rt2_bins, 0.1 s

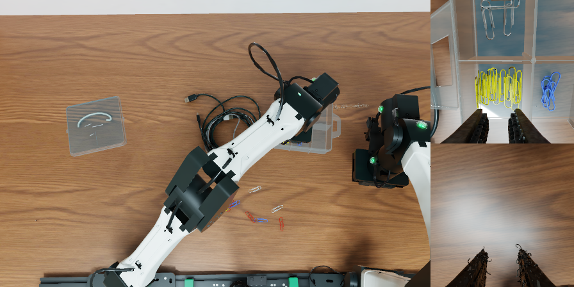R 236 -274 111, -2 0 -100, -14 -99 0, 17. L 369 -112 55, 20 -2 -98, -14 -99 -1, 12. Camera 41 30 897, 34 3 -94, 1 -100 -3

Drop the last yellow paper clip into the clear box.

0 128 128 128 128 128 128 202 127 128 134 128 128 128 220
